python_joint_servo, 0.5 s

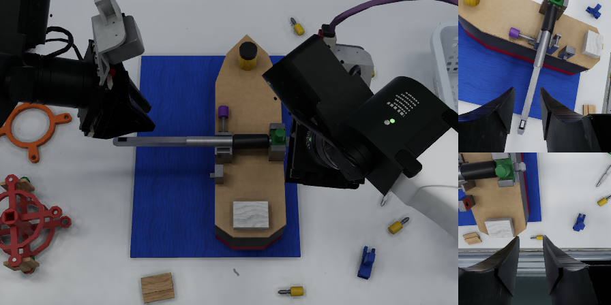R joints 42 90 88 -68 13 43, 252 -98 187, 39 5 -92, -5 -100 -8, 28. L joints -10 94 72 -36 56 39, 334 113 166, 13 -87 -48, -93 -27 23, 29. Camera 4 4 860, 37 0 -93, 2 -100 1
right.servo_j([0.732, 1.575, 1.535, -1.193, 0.222, 0.757])
right.gripper.move(0.028)
left.servo_j([-0.183, 1.648, 1.256, -0.636, 0.971, 0.676])
left.gripper.move(0.029)

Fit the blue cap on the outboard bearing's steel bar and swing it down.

right.servo_j([0.582, 1.388, 1.194, -1.173, 0.165, 0.759])
left.servo_j([-0.109, 1.420, 0.905, -0.081, 1.121, 0.397])
